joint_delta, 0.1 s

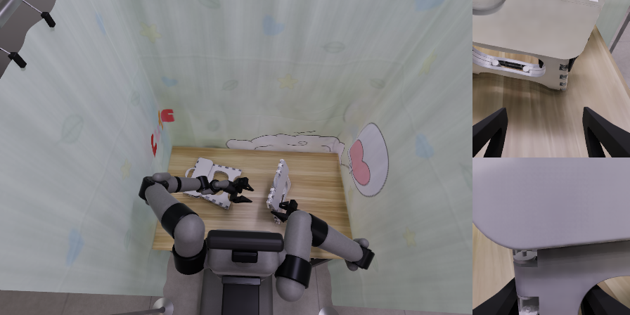R joints 3 68 -46 -91 38 -47 -44, 284 -159 125, 30 94 -18, 94 -32 -9, 42. L joints -58 35 -101 -83 46 -25 -32, 319 -36 197, -14 -89 -44, -99 12 7, 57. Camera -119 22 1350, 49 2 -87, 5 -100 1

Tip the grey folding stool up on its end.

R558439525551574410413458 L655404570681460391381501
